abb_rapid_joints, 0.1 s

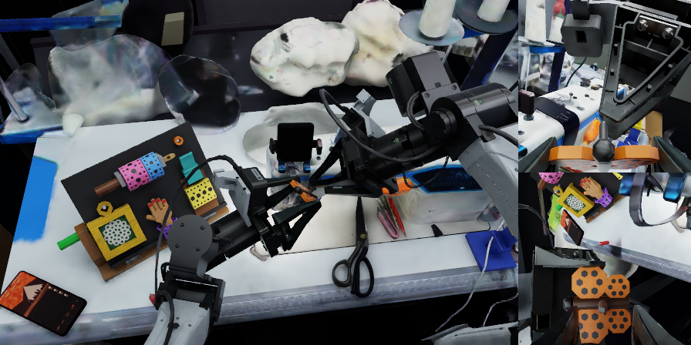R joints 13 79 89 -77 -44 24, 243 -34 299, 12 74 -66, 3 -67 -74, 35. L joints -17 59 20 53 50 -26, 237 2 284, 36 -92 16, -91 -32 25, 58. Camera -95 109 820, 58 -7 -81, -13 -99 0
T_ROB_R: MoveAbsJ [13.1,78.7,89.0,-76.9,-44.1,23.9], vmax, fine, tool0;
T_ROB_R: g_MoveTo 35.4;
T_ROB_L: MoveAbsJ [-16.8,58.7,20.3,52.9,50.3,-26.0], vmax, fine, tool0;
T_ROB_L: g_MoveTo 58.2;

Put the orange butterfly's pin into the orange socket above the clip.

T_ROB_R: MoveAbsJ [7.1,80.7,96.9,-87.7,-46.6,15.8], vmax, fine, tool0;
T_ROB_R: g_MoveTo 36.3;
T_ROB_L: MoveAbsJ [-16.5,58.6,19.9,53.6,50.3,-25.7], vmax, fine, tool0;
T_ROB_L: g_MoveTo 45.3;
